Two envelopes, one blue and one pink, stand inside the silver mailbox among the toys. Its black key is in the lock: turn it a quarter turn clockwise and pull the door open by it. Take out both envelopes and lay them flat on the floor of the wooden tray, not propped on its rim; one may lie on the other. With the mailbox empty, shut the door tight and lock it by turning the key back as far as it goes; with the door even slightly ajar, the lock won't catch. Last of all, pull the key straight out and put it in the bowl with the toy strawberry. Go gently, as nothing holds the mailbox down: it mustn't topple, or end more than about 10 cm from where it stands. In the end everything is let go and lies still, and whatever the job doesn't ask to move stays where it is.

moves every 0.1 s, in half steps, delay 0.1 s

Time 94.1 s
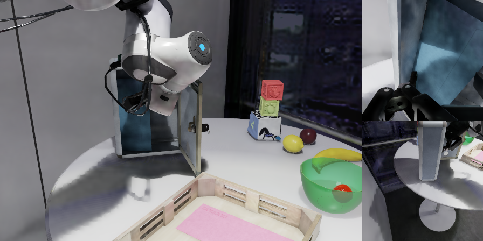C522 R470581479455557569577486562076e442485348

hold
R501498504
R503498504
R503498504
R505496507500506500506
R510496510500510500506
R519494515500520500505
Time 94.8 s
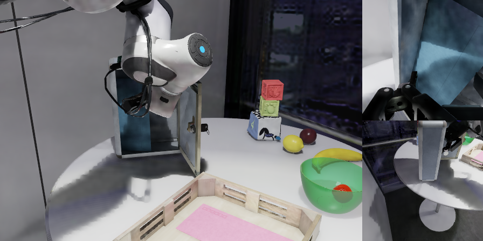C522 R470582478454557568577486563078e443486348

R528494520500528500500
R534492520498536500500
R534494518498538500500
R531494513498536500500
R526492510498532500500
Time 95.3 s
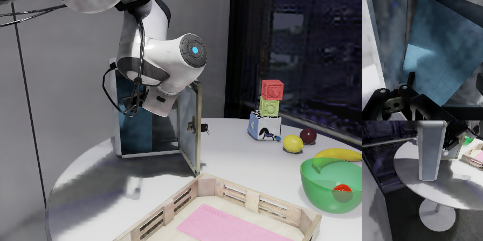C522 R473581482463556574584486553081e442486349

R521492502496524499500
R516492497496518499500
R513494494496514499500
R513492492496514501500
R510492490496512501500
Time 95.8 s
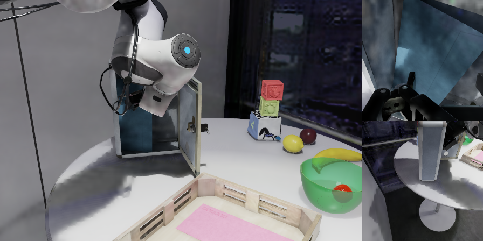C522 R475581484468556576587486547081e442485350

R510492490498512500500
R507492491498510498500
R503492491498506498500
R499494492
R499496494
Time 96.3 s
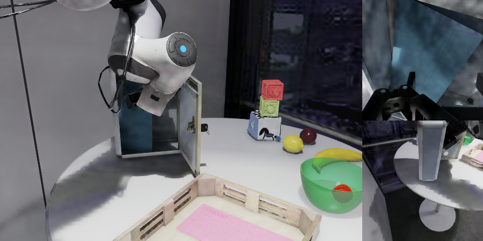C522 R476581484472557577590486542081e441484349

hold
hold
hold
hold
hold
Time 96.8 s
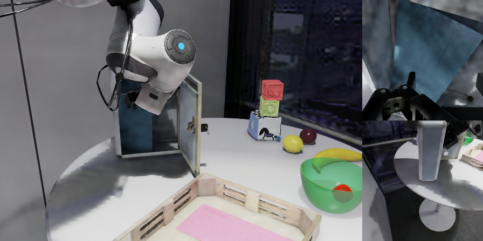C522 R476580483473558577590486542081e440483349

R501500504
R499500504
R495502515
R490506526
R486508535
R485512543
R489514551
R493514554
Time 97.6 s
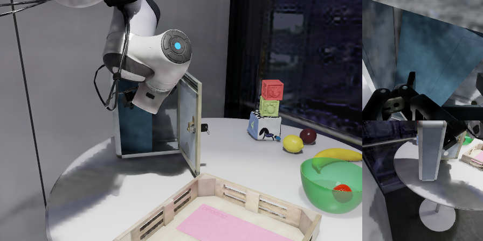C522 R473580485472558577589486543081e440483350

R501512542
R509512531
R514510522
R517510515
R517508515
